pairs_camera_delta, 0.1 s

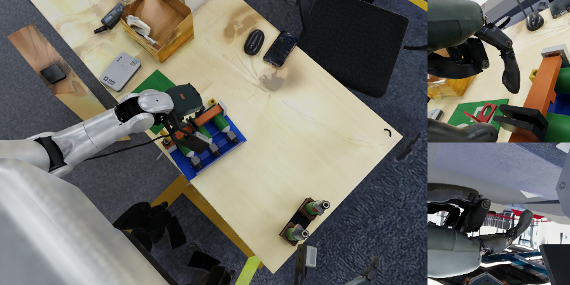R 312 296 670, 48 -6 88, 64 -67 -39, 97, tips 24 51 126, -1 198 134, -23 94 76, -48 99 82, -69 120 74. L -68 -64 868, 0 30 95, -81 57 -18, 37, tips 20 -63 79, 10 -143 140, -18 -102 65, -33 -120 76, -54 -128 64. Camera 901, 0 -30 -95

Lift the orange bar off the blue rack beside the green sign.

L: position x=+2 y=+5 z=+19 rotation rx=-0.2 ry=-0.1 rz=+0.0 grip=+7 thumb thumb_x=+0 thumb_y=-1 thumb_z=+1 index index_x=+0 index_y=+1 index_z=+0
